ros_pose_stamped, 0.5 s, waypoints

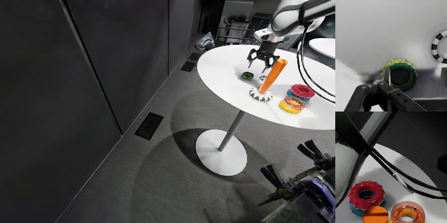R 713 -256 48, 1 -1 -100, -95 -30 0, 77. Camera 282 521 452, 62 -29 -73, -42 -91 0
pose: {position: {x: 0.7129, y: -0.2563, z: 0.0481}, orientation: {x: 0.805, y: -0.593, z: 0.004, w: 0.002}}
gripper: {position: 0.0767}

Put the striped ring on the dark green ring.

pose: {position: {x: 0.6610, y: -0.3001, z: 0.0410}, orientation: {x: 0.807, y: -0.591, z: 0.001, w: 0.000}}
gripper: {position: 0.0765}
